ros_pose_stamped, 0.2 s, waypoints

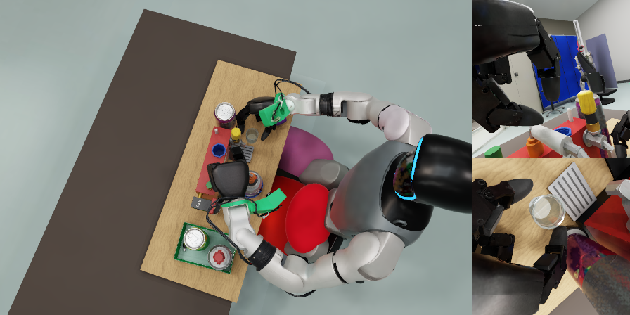R 343 -109 48, -4 70 -71, 100 6 0, 53, tips 0 54 135, -3 118 128, -42 41 60. L 356 34 207, 46 -42 -78, -10 85 -51, 20, tips 5 -71 129, 2 -99 124, -42 -41 59. Camera 259 236 1110, 9 -24 -97, -93 -36 0
right_pose: {position: {x: 0.3426, y: -0.1089, z: 0.0481}, orientation: {x: -0.632, y: -0.675, z: -0.261, w: 0.276}}
right_gripper: {position: 0.0533}
right_thumb: {thumb_x: 0.0004, thumb_y: 0.0538, thumb_z: 0.1351}
right_index: {index_x: -0.0028, index_y: 0.1180, index_z: 0.1282}
right_middle: {middle_x: -0.0422, middle_y: 0.0413, middle_z: 0.0598}
left_pose: {position: {x: 0.3562, y: 0.0338, z: 0.2074}, orientation: {x: -0.111, y: 0.938, z: -0.247, w: 0.218}}
left_gripper: {position: 0.0195}
left_thumb: {thumb_x: 0.0052, thumb_y: -0.0714, thumb_z: 0.1287}
left_index: {index_x: 0.0017, index_y: -0.0995, index_z: 0.1240}
left_middle: {middle_x: -0.0424, middle_y: -0.0407, middle_z: 0.0591}

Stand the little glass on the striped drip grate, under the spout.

right_pose: {position: {x: 0.3418, y: -0.1077, z: 0.0472}, orientation: {x: -0.632, y: -0.675, z: -0.259, w: 0.278}}
right_gripper: {position: 0.0116}
right_thumb: {thumb_x: 0.0019, thumb_y: 0.0598, thumb_z: 0.1343}
right_index: {index_x: -0.0013, index_y: 0.1131, index_z: 0.1276}
right_middle: {middle_x: -0.0422, middle_y: 0.0413, middle_z: 0.0597}
left_pose: {position: {x: 0.3569, y: 0.0336, z: 0.2075}, orientation: {x: -0.108, y: 0.938, z: -0.244, w: 0.222}}
left_gripper: {position: 0.0263}
left_thumb: {thumb_x: 0.0054, thumb_y: -0.0721, thumb_z: 0.1285}
left_index: {index_x: 0.0019, index_y: -0.0986, index_z: 0.1237}
